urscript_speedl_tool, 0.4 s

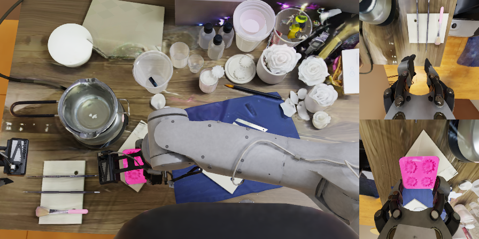R -72 940 139, -23 97 -4, -14 1 99, 79. L -364 860 108, 31 95 1, 1 0 -100, 21. Camera 992, 0 97 25, 100 0 0

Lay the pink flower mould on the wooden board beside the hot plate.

speedl(in_tool([0.001, 0.018, 0.078, 0.01, -0.01, -0.05]), a=5) # right
rq_move(174) # right
speedl(in_tool([0.000, 0.000, 0.000, 0.00, 0.00, 0.00]), a=5) # left
rq_move(208) # left
